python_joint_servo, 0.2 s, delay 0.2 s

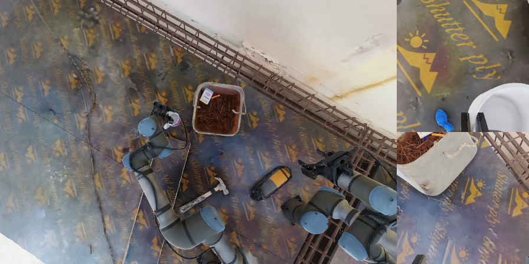R joints -74 -54 -111 -78 84 16, 370 -368 422, 49 1 -87, -2 -100 -2, 87. L joints -91 -147 -38 -72 75 49, 899 77 141, 22 -29 -93, -79 -61 0, 8. Camera 637 19 1281, 7 -4 -100, -51 -86 0
right.servo_j([-1.288, -0.938, -1.937, -1.361, 1.459, 0.279])
right.gripper.move(0.087)
left.servo_j([-1.593, -2.559, -0.660, -1.255, 1.304, 0.847])
left.gripper.move(0.008)

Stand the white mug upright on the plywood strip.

right.gripper.move(0.088)
left.servo_j([-1.592, -2.551, -0.635, -1.281, 1.304, 0.848])
left.gripper.move(0.000)
